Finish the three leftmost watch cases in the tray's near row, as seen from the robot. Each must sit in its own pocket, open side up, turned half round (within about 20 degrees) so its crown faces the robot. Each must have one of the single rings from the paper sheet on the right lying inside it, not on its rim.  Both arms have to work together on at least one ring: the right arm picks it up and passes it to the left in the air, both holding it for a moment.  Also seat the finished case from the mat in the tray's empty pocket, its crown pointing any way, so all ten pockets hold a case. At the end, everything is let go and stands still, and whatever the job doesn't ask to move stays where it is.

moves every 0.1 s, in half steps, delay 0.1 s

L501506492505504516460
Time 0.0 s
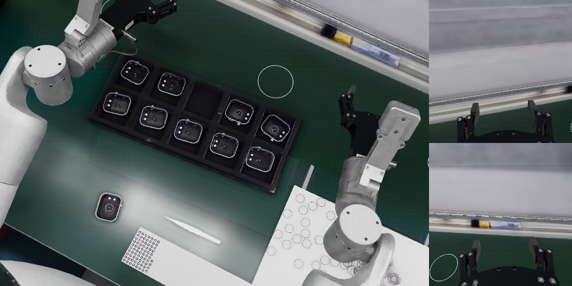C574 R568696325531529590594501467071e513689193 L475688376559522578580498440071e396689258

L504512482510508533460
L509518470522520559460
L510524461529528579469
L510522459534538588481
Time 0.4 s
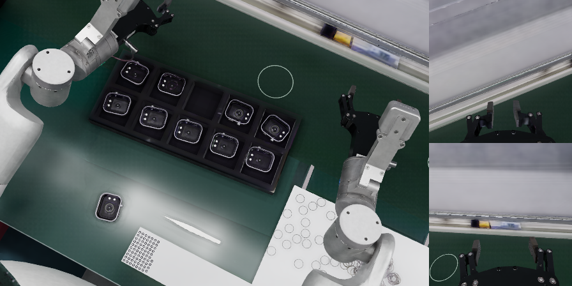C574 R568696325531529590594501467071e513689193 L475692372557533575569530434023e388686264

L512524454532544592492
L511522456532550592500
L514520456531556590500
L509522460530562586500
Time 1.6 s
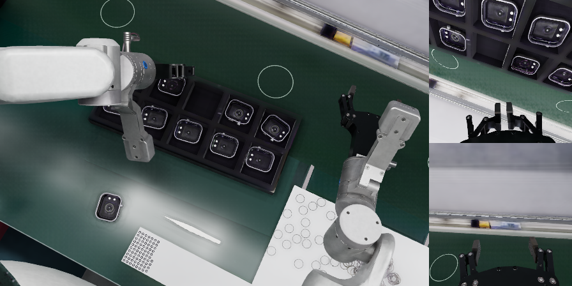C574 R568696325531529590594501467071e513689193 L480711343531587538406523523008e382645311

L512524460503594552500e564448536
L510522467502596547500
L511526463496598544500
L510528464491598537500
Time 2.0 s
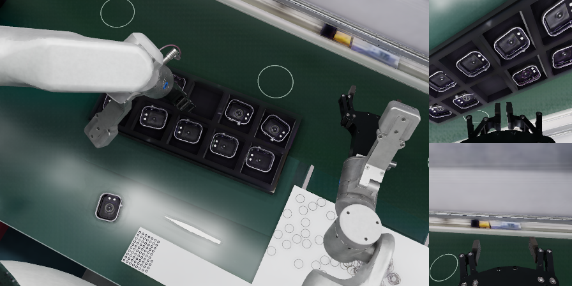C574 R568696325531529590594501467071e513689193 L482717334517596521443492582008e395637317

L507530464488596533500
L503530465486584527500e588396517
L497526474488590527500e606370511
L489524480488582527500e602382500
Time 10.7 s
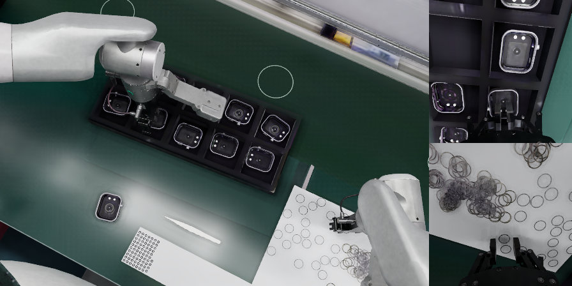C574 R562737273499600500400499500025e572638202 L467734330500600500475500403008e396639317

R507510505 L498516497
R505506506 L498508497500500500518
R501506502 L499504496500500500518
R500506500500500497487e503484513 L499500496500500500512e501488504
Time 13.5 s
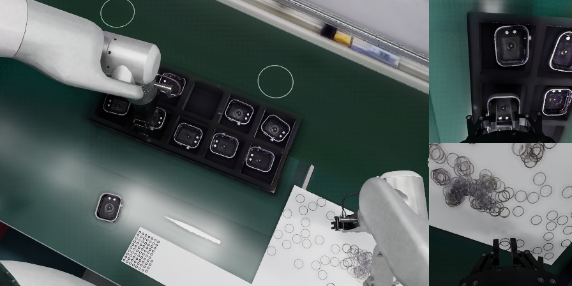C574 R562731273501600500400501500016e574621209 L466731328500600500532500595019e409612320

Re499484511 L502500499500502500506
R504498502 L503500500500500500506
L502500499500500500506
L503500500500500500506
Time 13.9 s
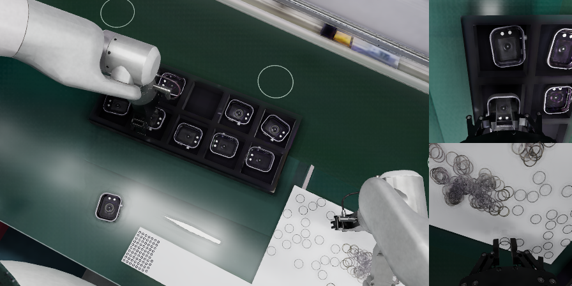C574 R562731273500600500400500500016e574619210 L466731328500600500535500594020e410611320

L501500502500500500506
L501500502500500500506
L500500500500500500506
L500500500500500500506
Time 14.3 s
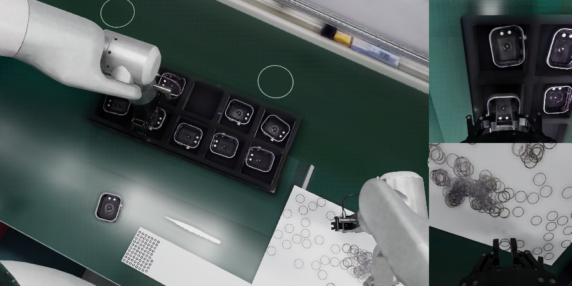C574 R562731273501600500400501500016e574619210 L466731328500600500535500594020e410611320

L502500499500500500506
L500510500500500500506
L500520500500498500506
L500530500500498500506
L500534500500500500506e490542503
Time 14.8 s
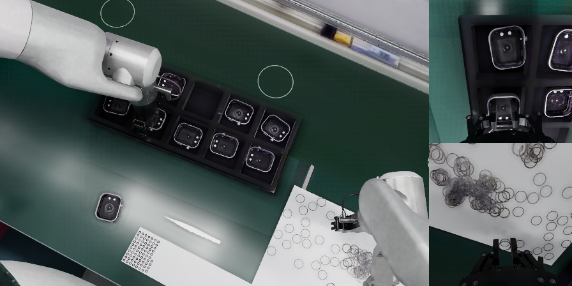C574 R562731273501600500400501500016e574618210 L466733328500600500535500594019e410613320

R486490508e496482518 L499524498500500500506e484540502
R472482517498504501500e494478525 L498514494497496500506
R450476540502506499500 L500504500500498500496
R426480551502510499500
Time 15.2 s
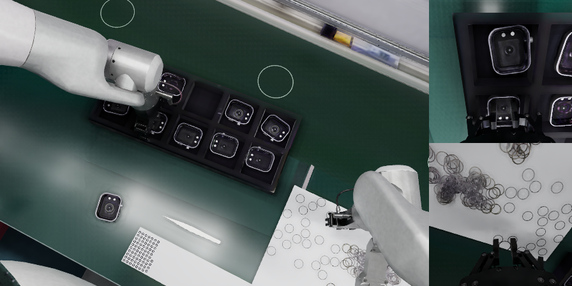C574 R558729275500600499400500503016e573616214 L466737328500600500534500594019e409618321

R403488561500510500500 L500482500
R394494566500510500500 L500462500e478486502
R391500566500510497500 L499450496499486498500e467488500
R391502566500512497500 L497452487499472498500
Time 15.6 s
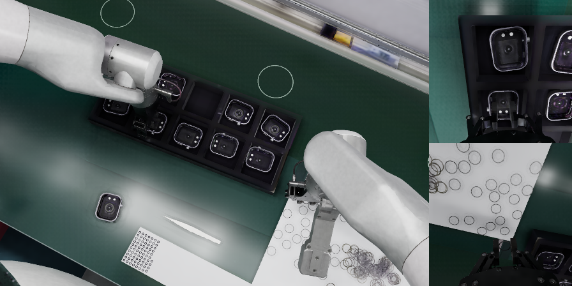C574 R539727287500600500401500514016e568617228 L466733328499600500532500595017e406618321

R389502565500512500500 L490468475502464499492
R389502565500512500500e443532576 L485482461502458499492
R389502565500512500500e438536572 L470496430497440500500e443544492
R385506561500512503500 L465500411496424498500e454518493
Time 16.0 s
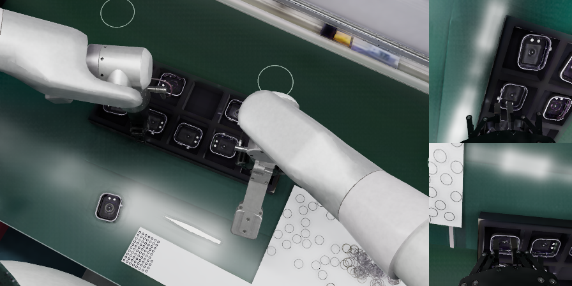C574 R517727301501600500403501525016e556620245 L464727322500600501503499600009e397621320

R389504560500512500500 L450500395498406501500e453504492
R392502560500512500500 L433500380499388506500e446508489
R406502552500510500500 L413502367497378510500e443516486
R421504542500508500500 L402502363494378512500e445524485
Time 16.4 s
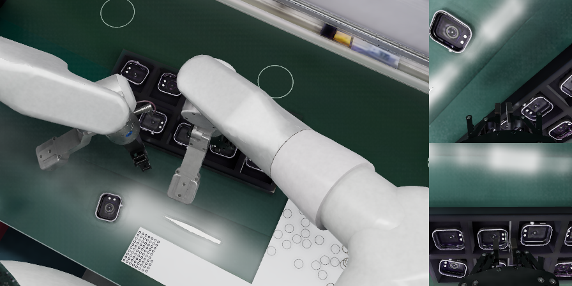C574 R496727314500600500406500535016e541626258 L461727307506600501453502588008e390624319

R441502529 L417502382494402512500e458526485
R456502519498502501500 L440502405493424508500
R479502509 L468516441496452501500
R493502501 L485528468498462501500
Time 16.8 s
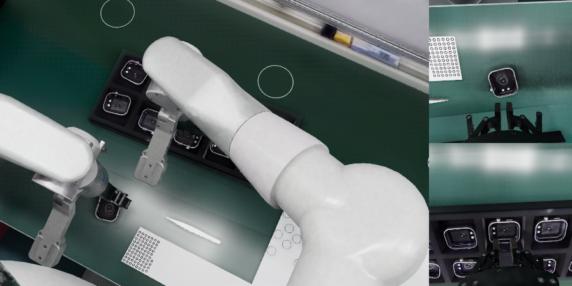C574 R485728320500600500407500538016e531628263 L448728287501600500409500542008e383629316

L491534482498470501500e514510502
L495534491498476501500e517504505
L497520502501488502500
L497506500
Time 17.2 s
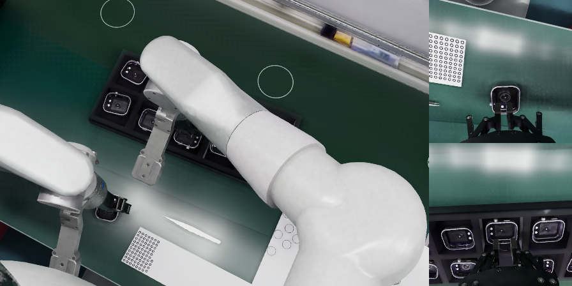C574 R485728320500600500407500538016e531629263 L447733284500600500403500522008e384632316

hold
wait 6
R504514502 L498504501
R508530504500502500500 L495508504500504500500
R504544502 L494518502
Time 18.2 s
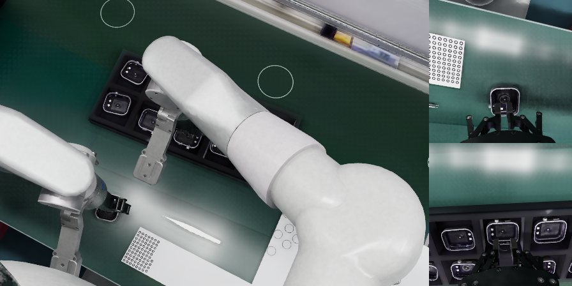C574 R486729320500600500408500538016e530630263 L446734284500600500403500523008e384632316

R499548498 L496528501500502500500
R496534495 L499522498e517500505
R496518495 L499514498e518494506
R497506500502500499514 L501504504501502502518
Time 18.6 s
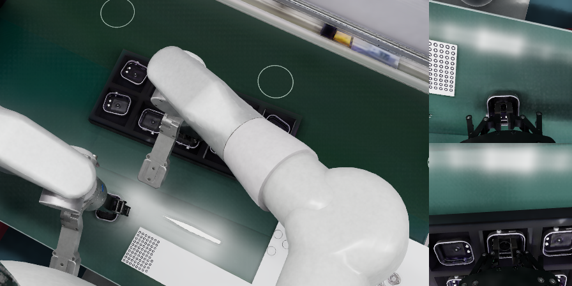C574 R486737320500600499408500539016e528634263 L446738284501600500403501524008e385633316

R498502501502500499507 L500502500500500500518
R497500500 L500500500500500500512
R498498501 L500500500500500500506
R498488501e506504498 L500490500500500500506
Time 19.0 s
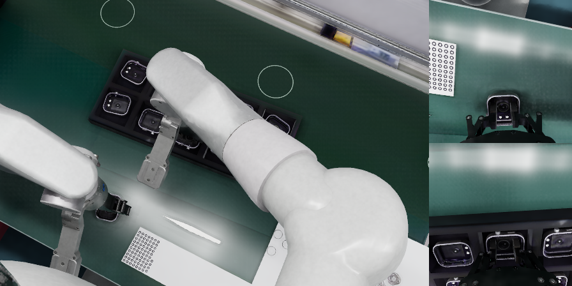C574 R486737320500600500408500539024e528634263 L446739284500600500403500525019e386632317

R498476501e510498497 L500482500500500500506
R497468500 L500470500500500500506
R501462502 L503462500500500500506e499470506
R502464503 L504464502500500500506e502470506
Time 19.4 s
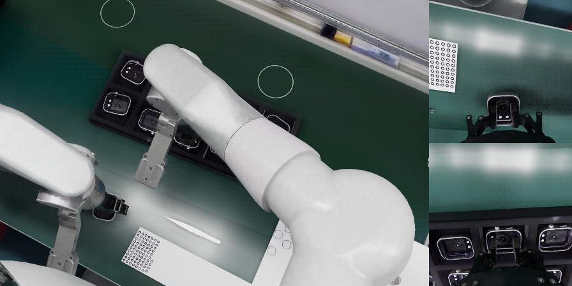C574 R485732320500600500408501539024e530633263 L445735284500600499403500524019e385630317

R502470503 L502470503502500499506
R501484502 L501484502502500499506
R501494502 L501494502500500500506
L503498500500500500506
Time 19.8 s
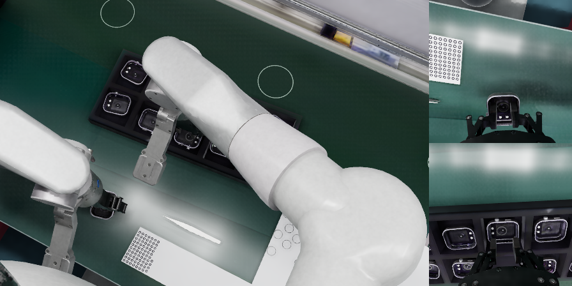C574 R486728320500600500408500539024e531631262 L446730284500600500403500525019e385626318

L503498500500500500506
L501498502500500500506
R513498487500506500500 L501498502500500500506
R524498473500512500500 L501500502500500500506
R551498445500526500500 L511492514500500500506
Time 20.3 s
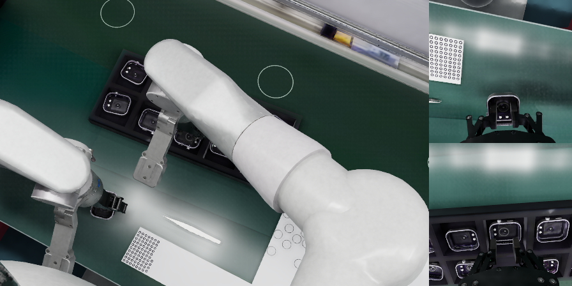C574 R487728318500600500409500541024e535630261 L446730284500600500403500525019e385626318

R567498424498536501500 L523482525500502500506
R582498410498542501500e593470437 L545480551502504499506e529472510
R585500404500546500500e591466428 L560482570502504499506e543470512
R592498404500544497500 L575488591503506498506
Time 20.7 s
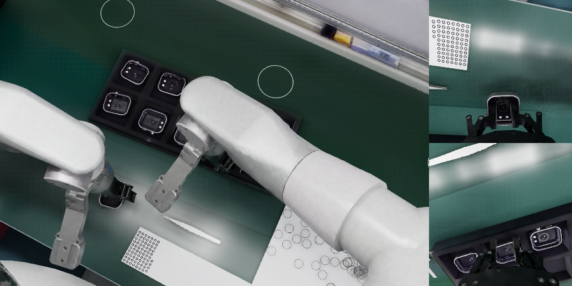C574 R500728303500600500424500565024e550627250 L452727291499600499404500526019e389623319

R588498402500546500500 L583494598502506499506
R587498400498546501500 L584498599502506499506
R586500399498546501500 L585500598502506499506
R585500402500548500500 L584500597502506499506
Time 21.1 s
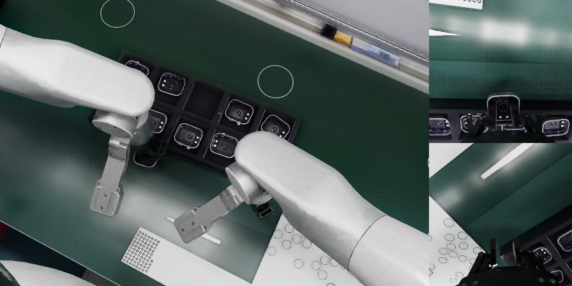C574 R518727283500600500449500586024e566623231 L468726311500600499405500531020e401621320

R584500400500548500500 L583500595502506499506
R574502413500542500500 L577502587500504500506
R566504422498536501500 L571502579500504500506
R546514443501528502500 L556508561502504499506
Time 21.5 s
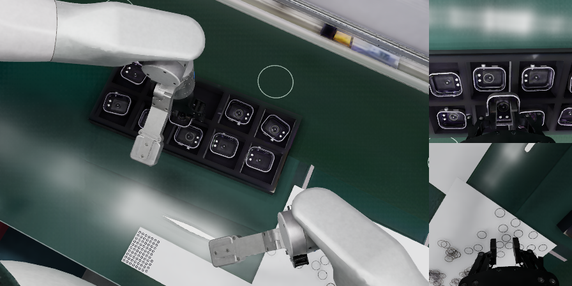C574 R533727264500600500479500598024e574622209 L484726330500600499407500536020e416623320

R535524460500524500500 L543512548502502499506
R516532475498516501500 L523522525500502500506
R505536491498512501500 L510528510500502500506
R501524494500506500500 L502522499498500501506
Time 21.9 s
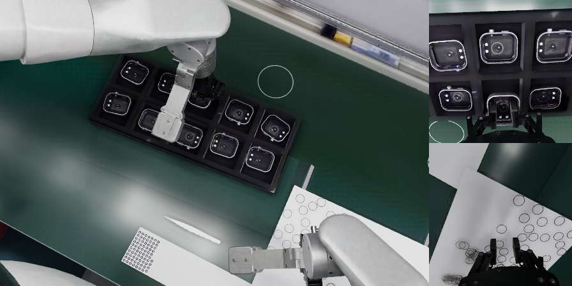C574 R539732258500600500494500600024e575622199 L492728338501600500407501538020e425626317

R498510497 L499510498498500501506
R498504497 L499502498500500500506
L499502498500500500506
L499502498500500500506
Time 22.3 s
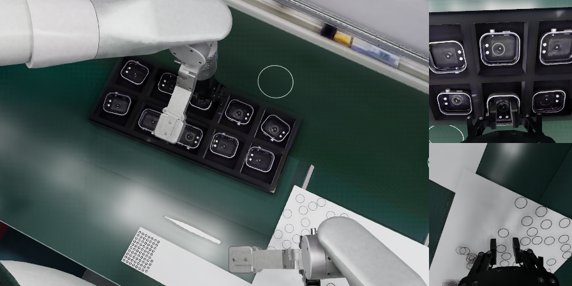C574 R539734257500600500495500600024e575623200 L492730338500600500407500538020e426628317

L497502500500500500506
L497502500500500500506
L499502498500500500506
L500500500500500500506
L500500500500500500506
R501508502 L500512500500500500506
R503514500 L500522500500500500506
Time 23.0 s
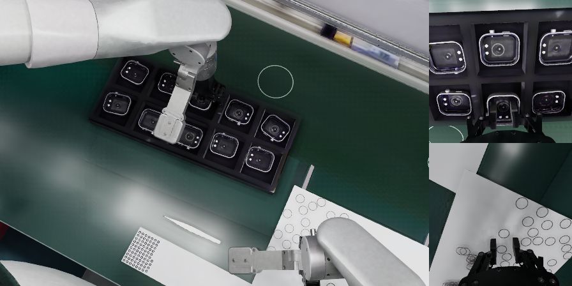C574 R539734257500600501495499600024e575624200 L492731338501600500407501538020e426628317

R502522499 L499530498498500501506
R500526500 L499532498498500501506
R499522498 L499524498501500502506
R499516498 L499514498501500502506
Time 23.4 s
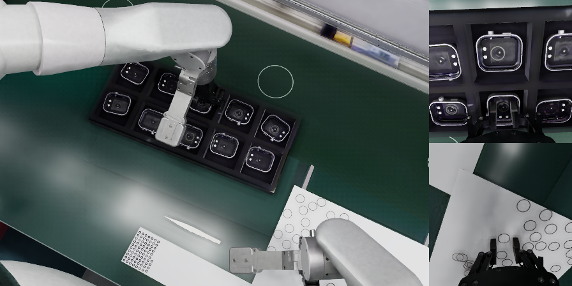C574 R540738257500600501496499600024e574625201 L492736338500600500407500538020e428631315

R500510500 L502504499500500500496
R500506500 L501502502
R500506500497500500488 L501484502
R500506500497500500488 L500466500
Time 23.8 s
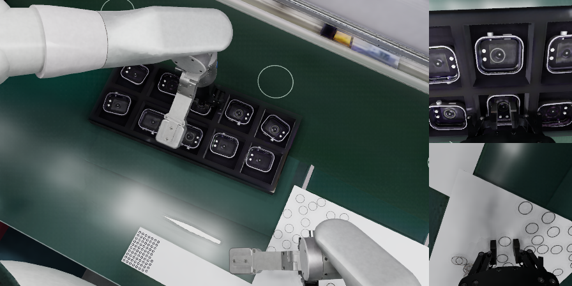C574 R540740257500600500495500600022e574626202 L491737338500600500407500538017e428632315

R499506498500500500492 L497452502500514500500
R499504498 L494450502500526497500
R499498498 L481462502500530497492e464480513
R500492497 L467476503500534500492e459488512
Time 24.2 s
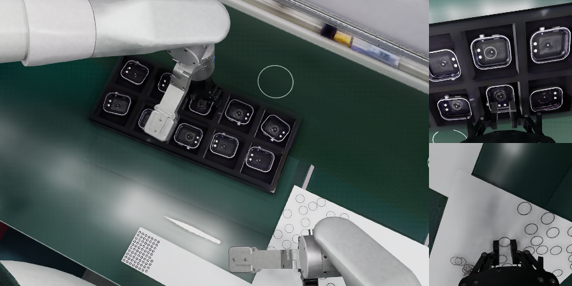C574 R540740257500600500495500600016e574626202 L490729338500600500413500550016e424627317

R499478498500500500506 L448490498499548498495
R500466500 L429494497499564498500
R502460503 L408496496498576501500
R505458506 L399498495498582501500
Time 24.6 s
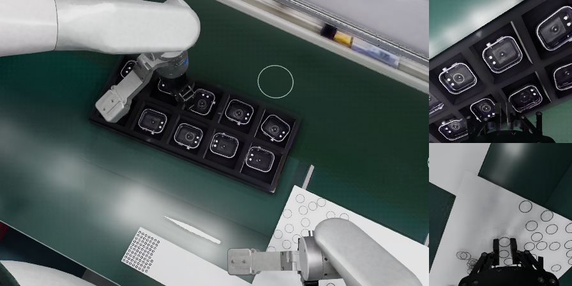C574 R539736256500600499495501600016e574624201 L477727339500600500441500581008e412624320

R505474506 L397498492497586500500e423450502
R504490505 L386500491498594501500e433422499
L382504496500592503500e443422496
L387512493498584507500e449442494
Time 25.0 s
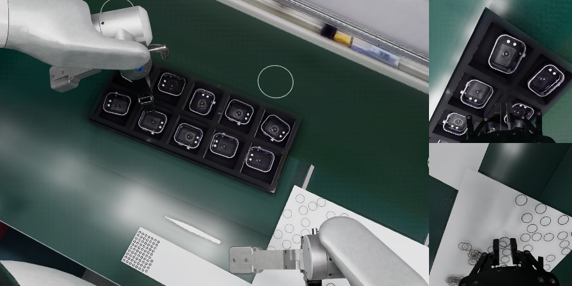C574 R539732257500600500495500600016e575622199 L462728339502600501488499599008e400618321

L414514491498558507500e459472494
L452512494500528503500
L484504500499512498500
L494500499
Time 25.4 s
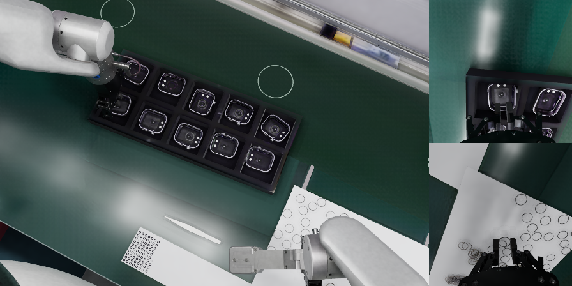C574 R540732257500600500496500600016e575622199 L448730337500600500525500597008e393612320

L501498504
L501498504
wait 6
L500512500
L500522500
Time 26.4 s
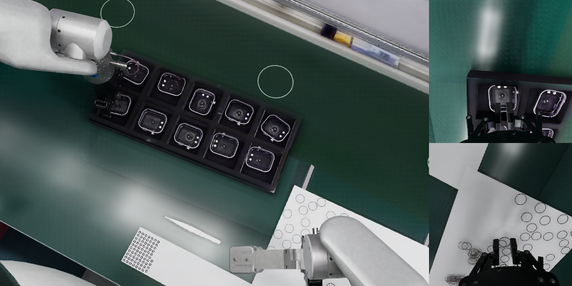C574 R540731257500600500495500600016e575622199 L448730338500600500525500597008e393612320

L499532498
L499534498e496540501
L499526496e492536499
L501516492
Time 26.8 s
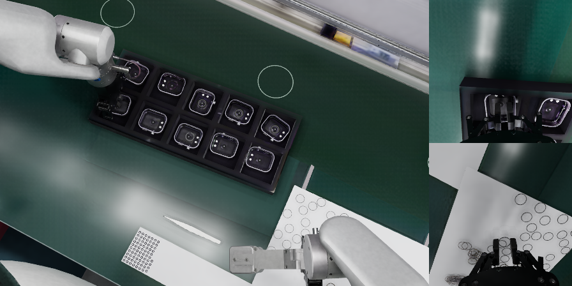C574 R540731257500600500495500600016e575622199 L448736338500600500526500597008e393616320

L502506496500500500518
L502504496501500502518
L502502493501500502512
L503500490500500500506
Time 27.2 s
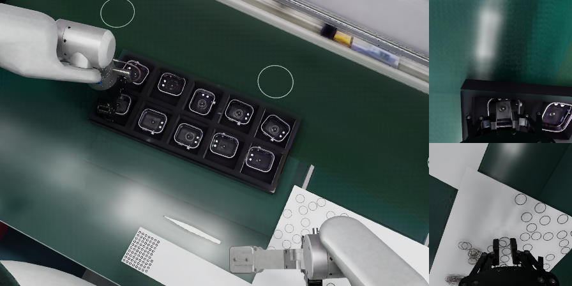C574 R540731257500600500495500600016e575622199 L448737338499600501525500597019e393618320

L503490488499500498506
L503482490499500498506
L505472496500490500506
L503466498500480500506
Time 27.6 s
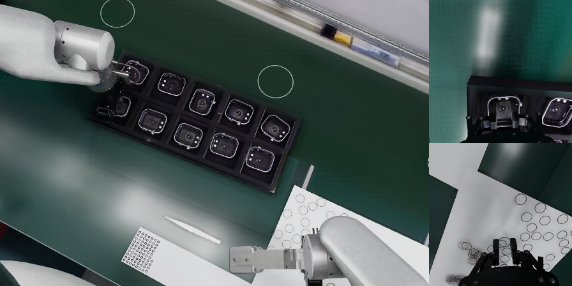C574 R540731257500600500495500600016e575622199 L448735336499600500523500597019e391618319

L504474499502456499506e469522494
L503486500502432499506e464544490
L502498493499416498506
L502500496499404498506
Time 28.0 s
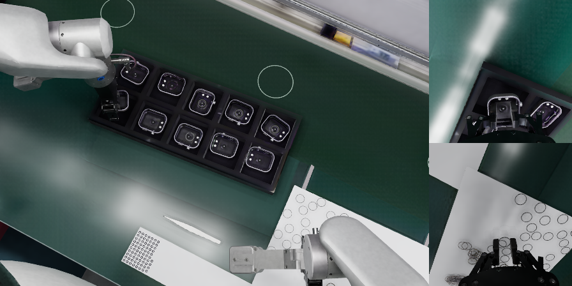C574 R540731257500600500495500600016e575622199 L448730336500600501485499599020e386622318

L498504494497392500506
L492502496496378501506
L486502496495362504506e494496499
L479500496495354507506e493498498
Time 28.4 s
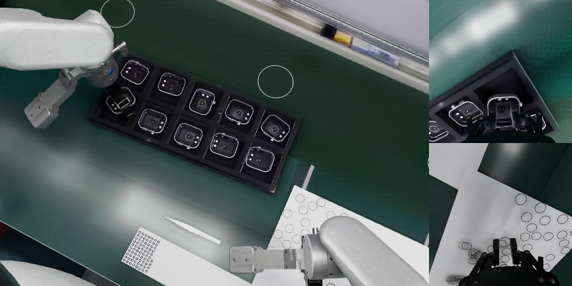C574 R540731257500600500495500600016e575622199 L451730336504600501433502574020e382629316

L472500494493354511506
L478500489493370508506
L493502491497388502506
L499502493500398500506
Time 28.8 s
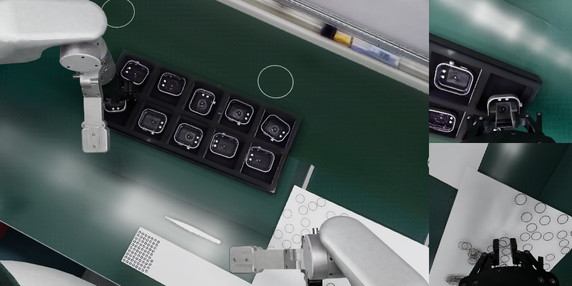C574 R540731257500600500495500600016e575622199 L448730336500600500401500485020e381630316

L501502494499400498506
L501502494499400498506
L502502496499418498506
L504500492497434500506
